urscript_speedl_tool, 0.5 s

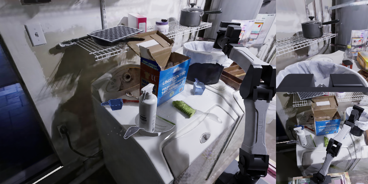R 484 296 964, 11 0 99, 99 4 -11, 2. Camera 610, 1 57 82, 100 -1 0

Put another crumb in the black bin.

speedl(in_tool([-0.033, 0.001, 0.021, 0.01, -0.06, 0.00]), a=5)
rq_move(255)
